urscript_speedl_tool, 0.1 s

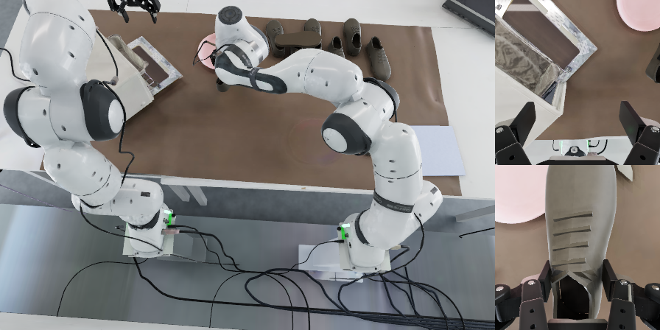R -79 987 728, -9 99 14, 89 14 -43, 52. L -343 753 758, 3 100 -8, 100 -3 -7, 88. Camera 1085, 0 94 33, 100 0 0

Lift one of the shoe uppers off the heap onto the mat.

speedl(in_tool([-0.111, -0.074, -0.007, 0.03, -0.07, -0.51]), a=5) # right
rq_move(220) # right
speedl(in_tool([0.000, 0.000, 0.000, 0.00, 0.00, 0.00]), a=5) # left
rq_move(0) # left
